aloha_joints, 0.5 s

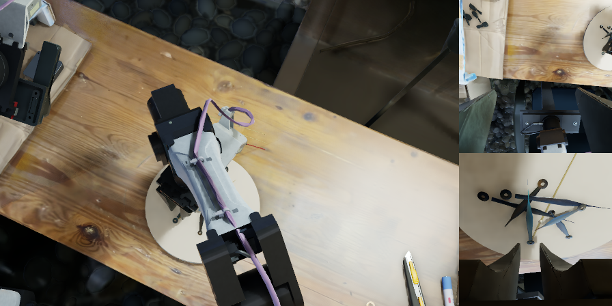R joints 43 128 100 -64 0 61, 274 67 35, -2 -2 -100, -31 -95 2, 21. L joints 12 85 111 -88 5 10, 271 279 327, 48 2 -87, 2 -100 -1, 87. Camera 20 -113 1111, 33 12 -94, 35 -94 0
[0.211, 1.476, 1.936, -1.528, 0.083, 0.176, 1.00, 0.742, 2.231, 1.741, -1.111, -0.007, 1.058, 0.24]

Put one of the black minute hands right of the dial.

[0.211, 1.476, 1.936, -1.528, 0.083, 0.176, 1.00, 0.746, 2.212, 1.726, -1.102, -0.007, 1.038, 0.24]
